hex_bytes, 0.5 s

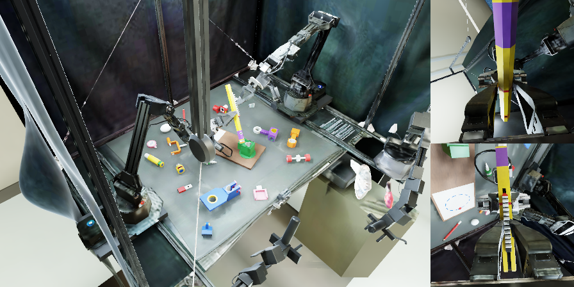R 93 777 1009, -63 63 -46, -16 -68 -71, 7. L 78 809 981, 91 -38 18, 14 67 73, 21. Camera 1017, 0 71 71, 100 0 0

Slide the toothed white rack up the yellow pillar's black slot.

7FF7FD7FE8047FE806FFF7F480A8068008027FFFFF
